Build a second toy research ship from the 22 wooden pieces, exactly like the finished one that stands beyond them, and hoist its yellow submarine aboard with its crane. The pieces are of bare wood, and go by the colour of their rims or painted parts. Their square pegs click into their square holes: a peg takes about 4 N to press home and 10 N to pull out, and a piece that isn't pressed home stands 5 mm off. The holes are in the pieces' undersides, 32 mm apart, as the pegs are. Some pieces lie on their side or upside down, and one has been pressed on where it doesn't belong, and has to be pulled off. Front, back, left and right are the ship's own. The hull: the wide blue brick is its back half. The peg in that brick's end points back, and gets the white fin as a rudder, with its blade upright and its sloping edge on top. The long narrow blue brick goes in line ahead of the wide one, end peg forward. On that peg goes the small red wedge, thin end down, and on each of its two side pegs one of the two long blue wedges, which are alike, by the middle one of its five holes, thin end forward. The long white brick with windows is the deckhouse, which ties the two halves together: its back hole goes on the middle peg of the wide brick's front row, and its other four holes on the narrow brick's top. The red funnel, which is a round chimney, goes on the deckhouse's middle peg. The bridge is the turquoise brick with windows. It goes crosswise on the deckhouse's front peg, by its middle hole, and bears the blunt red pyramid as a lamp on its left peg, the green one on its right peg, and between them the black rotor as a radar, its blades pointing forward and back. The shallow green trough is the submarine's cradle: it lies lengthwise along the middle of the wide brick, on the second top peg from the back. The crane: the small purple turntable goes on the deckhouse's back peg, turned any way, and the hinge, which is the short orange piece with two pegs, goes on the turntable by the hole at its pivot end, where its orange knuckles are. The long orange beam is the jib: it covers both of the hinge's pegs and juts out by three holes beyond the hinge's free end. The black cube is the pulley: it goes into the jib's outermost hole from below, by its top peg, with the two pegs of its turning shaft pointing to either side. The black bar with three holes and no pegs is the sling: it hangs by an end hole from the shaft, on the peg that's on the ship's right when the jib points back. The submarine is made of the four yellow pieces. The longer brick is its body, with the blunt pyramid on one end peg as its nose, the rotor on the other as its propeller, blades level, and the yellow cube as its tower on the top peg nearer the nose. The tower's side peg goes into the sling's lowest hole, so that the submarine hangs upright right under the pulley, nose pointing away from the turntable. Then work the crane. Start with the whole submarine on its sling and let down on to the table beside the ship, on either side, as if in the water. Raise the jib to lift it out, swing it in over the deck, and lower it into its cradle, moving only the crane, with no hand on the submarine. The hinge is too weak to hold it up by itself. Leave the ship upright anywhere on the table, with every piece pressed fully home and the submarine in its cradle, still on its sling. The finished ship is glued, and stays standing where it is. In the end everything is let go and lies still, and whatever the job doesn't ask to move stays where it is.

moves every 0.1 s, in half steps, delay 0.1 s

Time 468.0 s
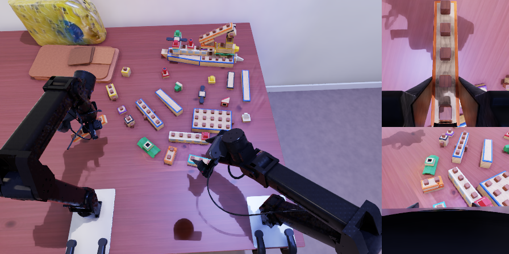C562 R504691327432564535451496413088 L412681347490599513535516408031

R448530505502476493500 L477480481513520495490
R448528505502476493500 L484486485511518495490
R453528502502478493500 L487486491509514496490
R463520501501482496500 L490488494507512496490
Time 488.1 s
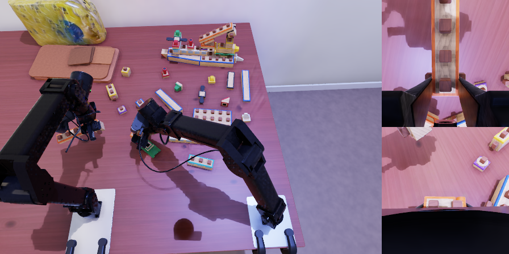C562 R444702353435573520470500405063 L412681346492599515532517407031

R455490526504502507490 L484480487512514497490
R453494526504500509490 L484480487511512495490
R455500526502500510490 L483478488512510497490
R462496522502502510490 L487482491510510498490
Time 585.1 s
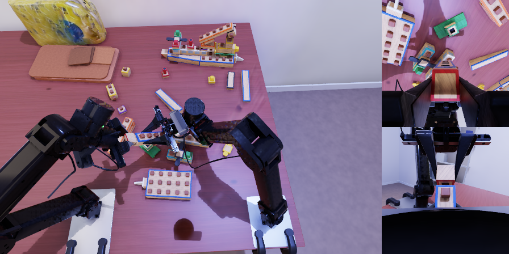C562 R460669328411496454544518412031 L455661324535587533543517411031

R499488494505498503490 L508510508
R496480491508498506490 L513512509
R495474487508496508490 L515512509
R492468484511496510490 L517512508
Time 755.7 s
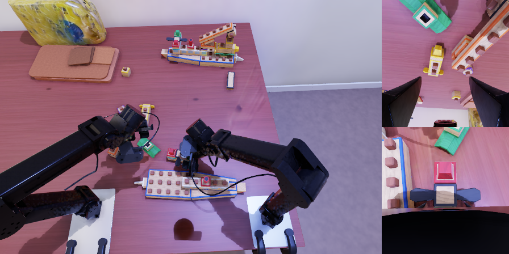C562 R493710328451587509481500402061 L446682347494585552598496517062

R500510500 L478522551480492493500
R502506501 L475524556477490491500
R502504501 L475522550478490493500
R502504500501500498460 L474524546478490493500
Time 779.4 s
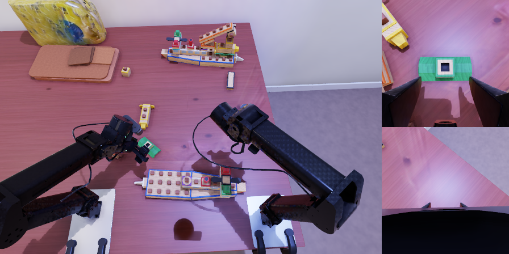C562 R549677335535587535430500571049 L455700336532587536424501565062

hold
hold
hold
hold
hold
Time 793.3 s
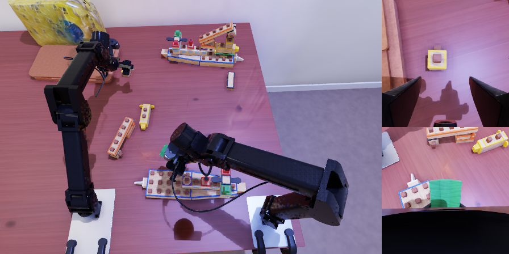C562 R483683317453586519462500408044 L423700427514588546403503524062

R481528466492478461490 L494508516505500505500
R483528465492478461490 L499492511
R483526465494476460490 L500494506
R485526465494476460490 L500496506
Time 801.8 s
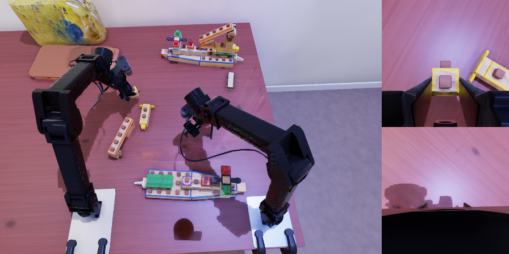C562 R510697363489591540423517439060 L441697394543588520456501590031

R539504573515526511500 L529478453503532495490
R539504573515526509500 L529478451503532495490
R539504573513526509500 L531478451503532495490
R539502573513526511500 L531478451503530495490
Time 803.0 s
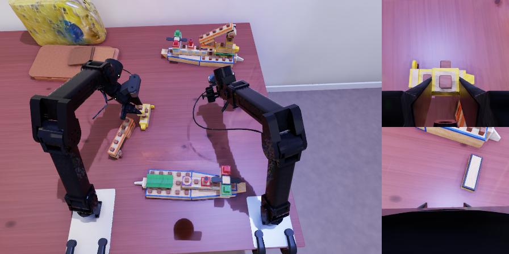C562 R534700402499579562401509486060 L451697371548588497504502600031

R543500572515528509500 L510506498503504495490
R539500566513526509500 L510496499501504496490
R535500557511522510500 L508490500501502496490
R530500546510518508500 L508488500
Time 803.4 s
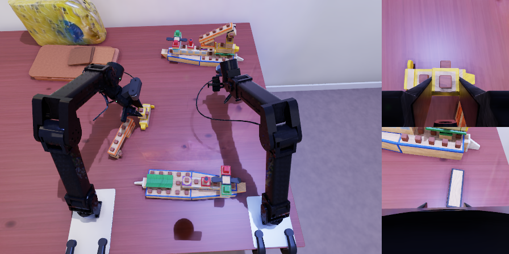C562 R541701414504575566400504501060 L451699371548588497505501600031

R520500530507512504500 L508488500
R513504526507508502500 L508488498
R511508526504508501500 L508488500
R513510526504508501500 L504490501
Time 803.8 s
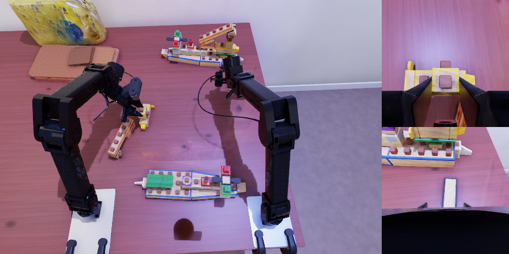C562 R543702418506573568400502507060 L452699371549587497505501600031

R514508521504508501500 L502494500
R511506520504506501500
R511506520504506501500
R511506520504506501500
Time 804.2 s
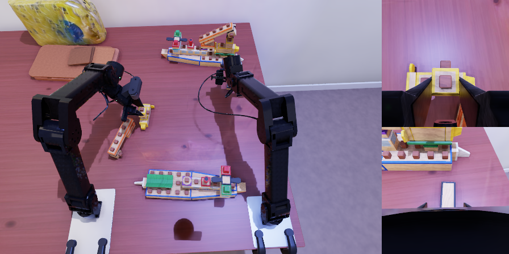C562 R544703421507572569400501510060 L452698371550587497506500600031

R511508520504506501500
R510504514504506501500
R506502509
R506500507
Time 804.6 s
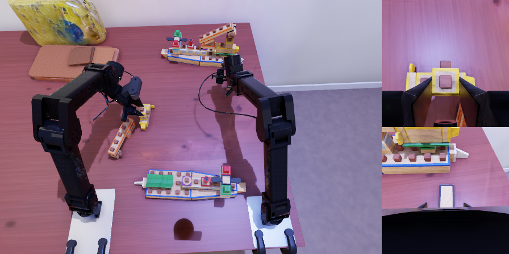C562 R545704423508572569401500512060 L452698371550587497506500600031

R506500507
R506500507
R503500505
hold
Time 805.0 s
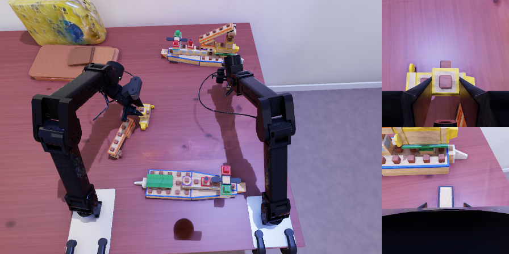C562 R545704423509571570401500513060 L452698371550587497506500600031

hold
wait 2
R501514514
R503528528 L500502500
R506536532 L500504500
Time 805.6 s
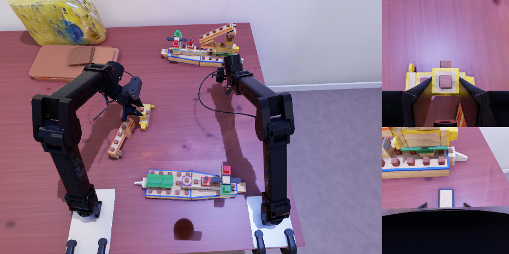C562 R546706426509571570401500513060 L452698371550587497506500600031

R505534530 L500506502
R502522524 L500508502
R498516517 L500510502
R498508509 L500512502
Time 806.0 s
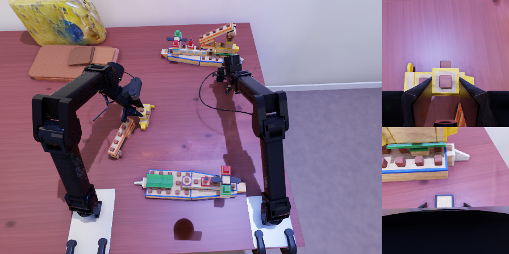C562 R547711431510571570401500514060 L452699370550587497506501600031

R497504503 L500512502
L500518500
R498504499 L498522500
R497504497498496500460 L496526499496500501490
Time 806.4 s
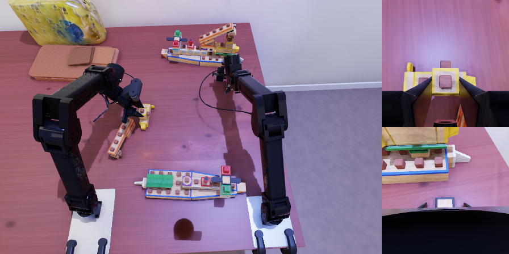C562 R547711432510570570401500514060 L452701371550587497506500600031

R497504497498496500460 L493530498495500503490
R500504498498498499460 L492534494494500508490
R500500498500498498469 L490536492494500510490
R500500498500500500469 L490530494496500509490
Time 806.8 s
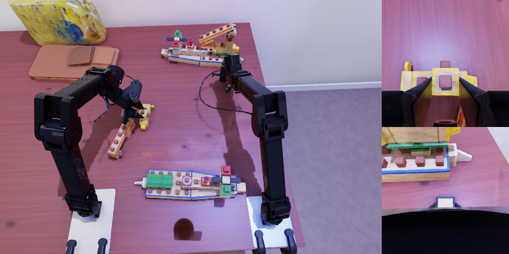C562 R547712432509571570401500512031 L452702371551586496505501600031

R500500498500500500469 L490530492494500510490
L492522494496500509490
L493516496498500507490
L495512497498500507490
L496510499498500507490
L498506500499500504490
L499500502
L500500502500500502490
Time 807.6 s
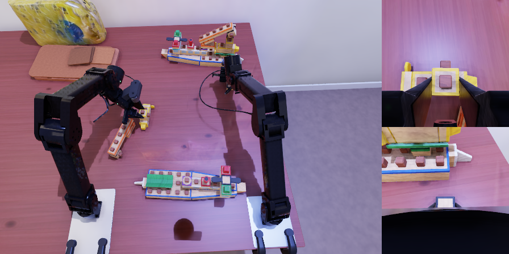C562 R547712432509571570401500512031 L452702371551586496506501600031

hold
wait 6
R500470500 L500470500
R500440498499500502490 L500440498500496500490
R479434481495500514490 L501434481502484500490
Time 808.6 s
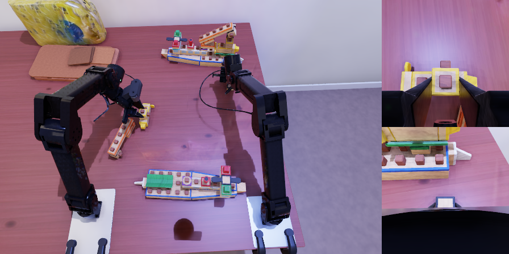C562 R547709430509573568401501512031 L452698371551586497505500600031

R458444465492498525490 L502448467502474501490
R452468456488498528490 L501464465503472503490
R446482450486496526490 L502470467505470503490
R447482447486498526490 L501470463505470503490
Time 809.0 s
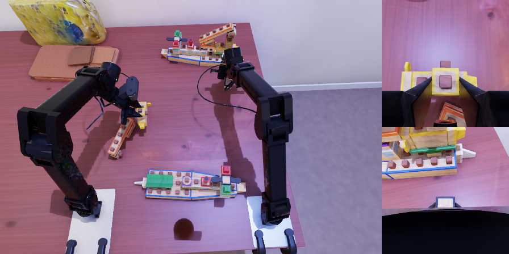C562 R539702422498579562401488512031 L452689363549587507489498599031

R446478448486498526490 L502468460505470503490
R464482470494500518490 L500480477504480501490
R463484468492500517490 L500482477504478501490
R457482459488500519490 L500480467505474503490
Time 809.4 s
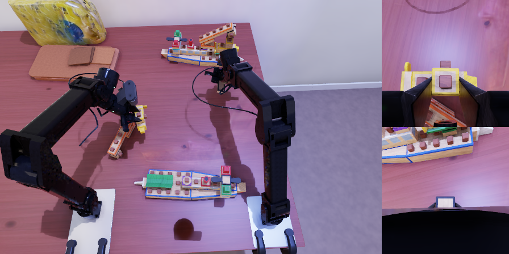C562 R532700413488583555403478513031 L453685356545588515474497597031

R448476449486498524490 L502470458507470502490
R463480468492498517490 L500480477506480500490
R465484468489500515490 L500486477504478501490
R461484458484500518490 L500486467507474502490
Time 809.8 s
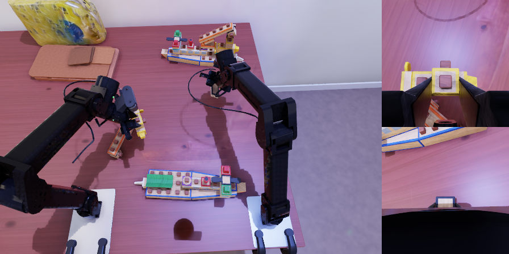C562 R524698405479586547406469515031 L453682349541588523461494592031

R449478447481500521490 L501480456509470502490
R443476444481498521490 L499482457509468502490
R445478444479500522490 L499486457506466500490
R447480445479500522490 L499488457506466500490
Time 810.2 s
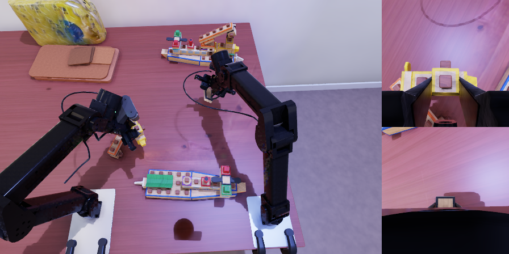C562 R514695394468588534411460520031 L454679339534588533446490584031

R447478447478502520490 L498492453507466502490
R447476445478502518490 L498494451507464502490
R447476447478500518490 L496494453507464502490
R447476445477500516490 L495494462506466500490
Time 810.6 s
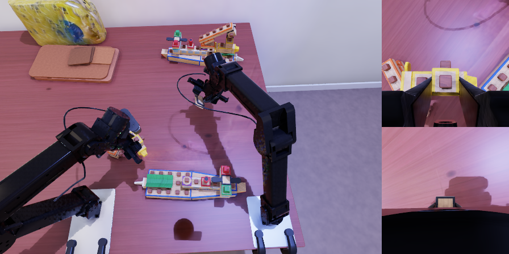C562 R505692382459589520415454527031 L455679328525588540433486573031

R447476445475500517490 L494494468506470500490
R449476447475502515490 L494496475506472500490
R449476447475502515490 L493496489506480500490
R446478443472500513490 L493494504506488500490
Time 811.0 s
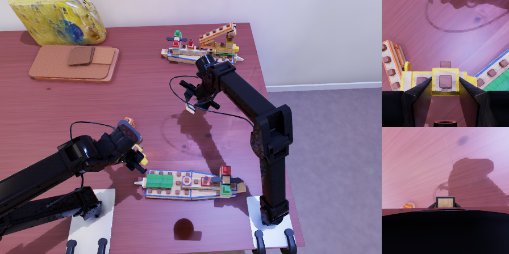C562 R496689372451587505419453536031 L455679321518588544424485563031

R449480447474500511490 L496492509508494500490
R451482446471500509490 L498492509508496498490
R451484444469502510490 L498492509506496499490
R453484446471502509490 L499492511506498499490
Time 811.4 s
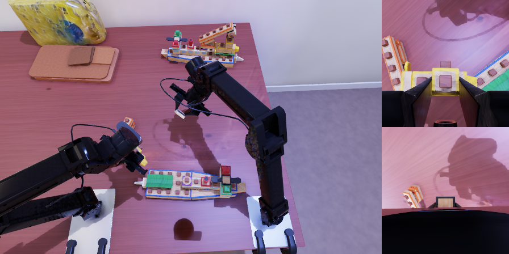C562 R487686361447584489422456544031 L454679321518588545423484561031

R451484446471500507490 L498494509
R448482443468500506490 L500494506
R453484444470500503490 L500498502
R453482444470500503490 L500500502
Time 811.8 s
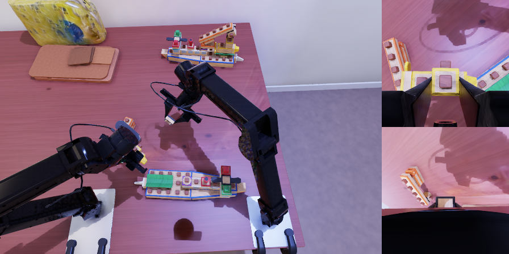C562 R477683350444579474423463551031 L454678322518587547422483560031

R451482444468500502490
R456484447469500502490
R461486450471500499490
R464486457475500500490
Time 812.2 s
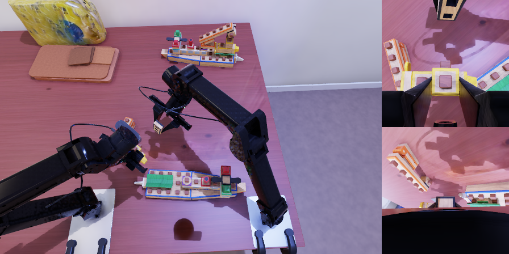C562 R469680340444573460423472557031 L454678322518586547422483561031

R470488462477500500490
R476490469481500499490
R482492478485500500490
R485494483492500500490
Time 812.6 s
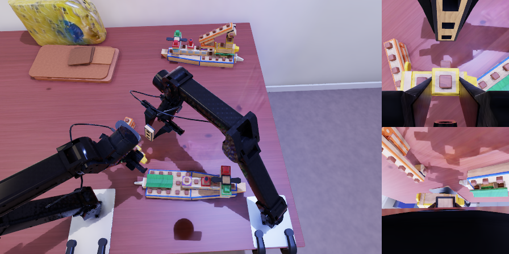C562 R464679334446569452422480559031 L454678322518587547422483560031

R486496485
R486496487496502501490
R486496487
R486492487
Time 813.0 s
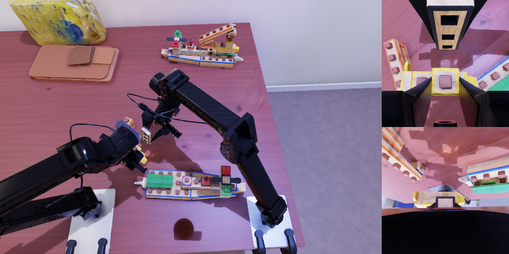C562 R462680331447568450422483560031 L454678322518587547422483560031

R486490487497500505490
R489490490
R493492496
R496492499
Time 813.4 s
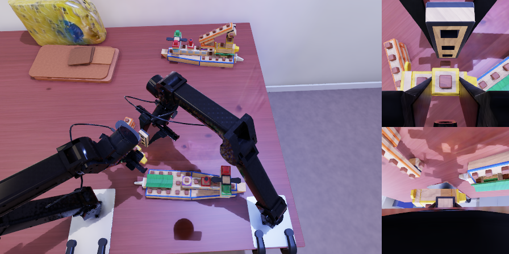C562 R461679330446568449422483560031 L454678322518587547422483561031

R496492499
R496492499
R496492501
R498494500
R498496500
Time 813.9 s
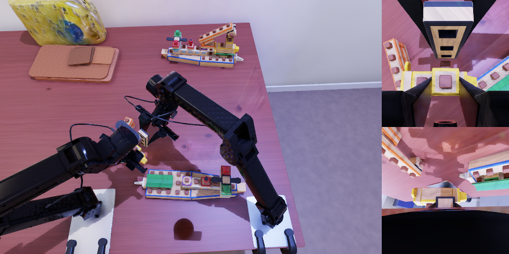C562 R461679330446567449422482560031 L454678322518587547422483561031

hold
hold
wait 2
R500502498
R501504496
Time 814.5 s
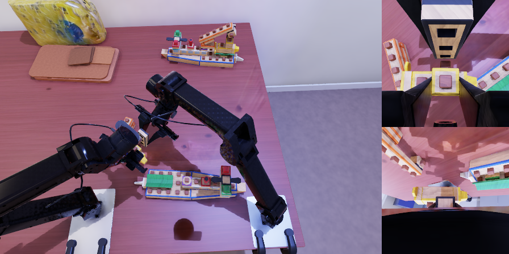C562 R460678330445567449422482560031 L454678322518587547422483561031

R499504494
R497500495
R494500493
R494500491
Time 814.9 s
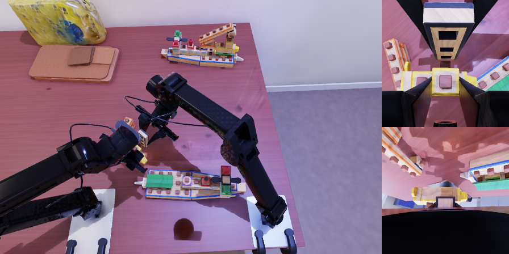C562 R460679329445567450422482560031 L454678322518587547422483561031

R496502491
R496500493
R494498491 L500498502
R490498486 L503496503502500500490
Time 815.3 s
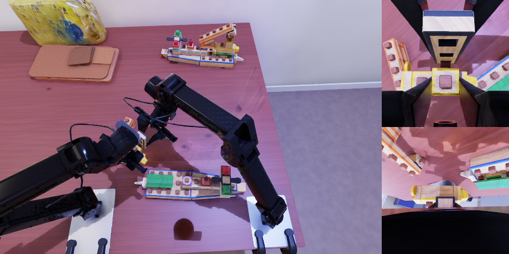C562 R459679328445567450422482560031 L454678322518587547422484561031

R489496480496498501490 L508492508505498497490
R486492477495496503490 L512486514507498494490
R484490471493494504490 L517484516508498492490
R481488468491494506490 L519480520510498489490
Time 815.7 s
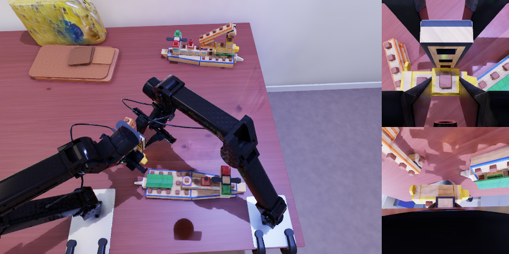C562 R458679327446568450422482560031 L454678322518587547422483561031

R484488469491494506490 L519480518510498489490
R484488471491494506490 L517482516508498492490
R490490478493496506490 L514484513506500492490
R492492484495496505490 L509488510507500494490
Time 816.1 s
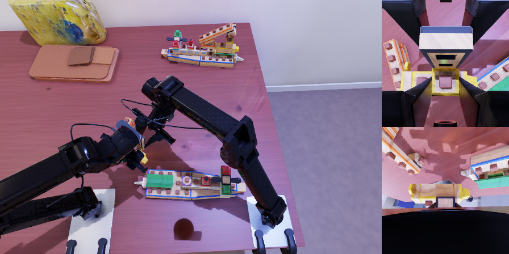C562 R458679327446568450422482561031 L455678323518587547422483561031

R495494487495496503490 L506490507505500497490
R496496491495496503490 L505492505
R499498494497498503490 L500496500502500500490
R500500500 L497500497500500500490
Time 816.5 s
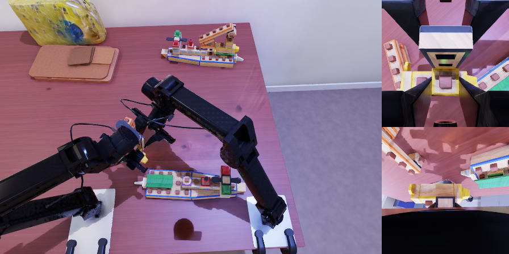C562 R458678327446567450422482561031 L455678323518586547422483560031

R500502500498500500490 L497500497
hold
hold
hold
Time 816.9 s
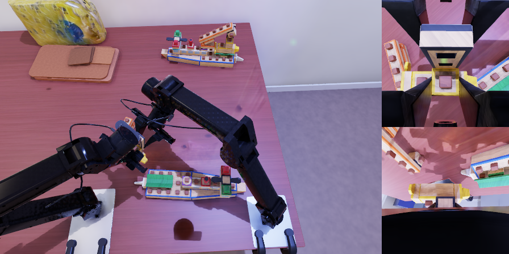C562 R458678326445567450422482561031 L454678322518586547422483560031

hold
R502502500498498500519
R502502500498498500519
R500502500500500500515
R501504504
R501502504
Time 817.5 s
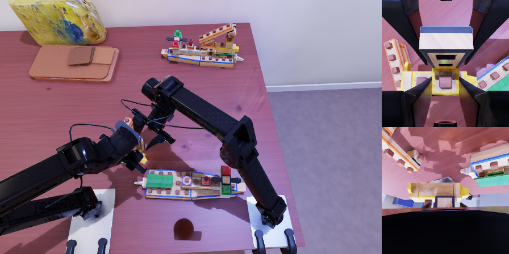C562 R458678326445566448422482560049 L454678322518586547422483561031

hold
hold
R518480516
R534460529502504500500
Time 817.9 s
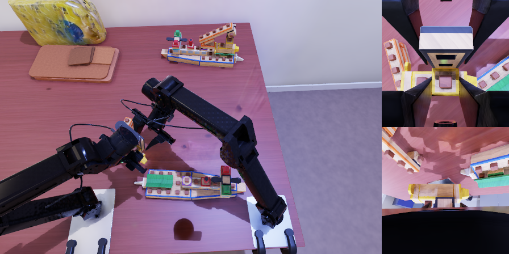C562 R458677327445567449422482560049 L454678322518586547422483561031

R533468525
R548488509500508498500
R563496496500512498500
R572492500502516501500
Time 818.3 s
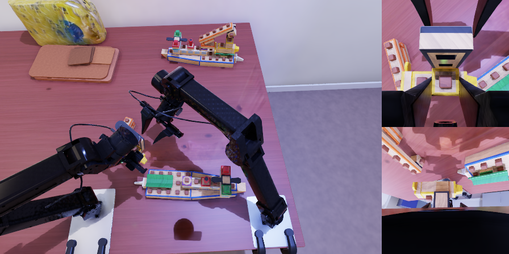C562 R468673329444567452425484565049 L454678322518586547422483561031

R547494507502512501500
R546500503502512501500 L501502504500494500490
R559506497500512500500 L504502507500488498490
R574500498500516500500 L505502511501484498490
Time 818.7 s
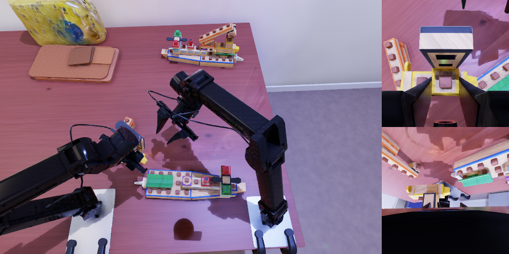C562 R480673329439567457432483571049 L454679322516587547421483558031

R550498502502512501500 L504498509503488497490
R549498498502510501500 L507498511503482497490
R561502497502512501500 L508502515503476495490
R576500497500516502500 L506504517503472495490
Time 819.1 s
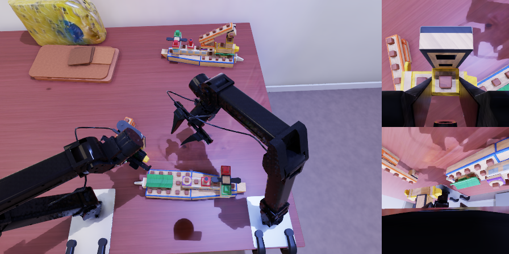C562 R492673329436567463439484577049 L455680324512586549415484550031

R551500497502510501500 L503500514503478495490
R548500496502510501500 L503500514503478497490
R561502495502512501500 L505500513503474497490
R576500497500514502500 L506504515503472497490
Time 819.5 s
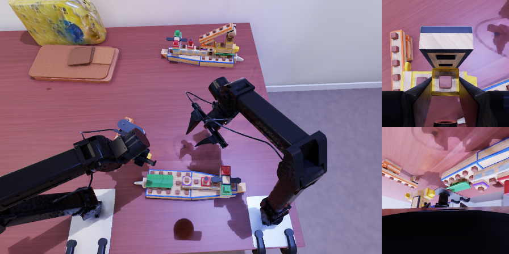C562 R504674329432567470446483583049 L456681326506586551408485537031

R552498495500508500500 L503502512503478497490
R551498491500508500500 L501500512503478497490
R562500491500512502500 L504500516503474497490
R577502493500516500500 L502504516501470498490
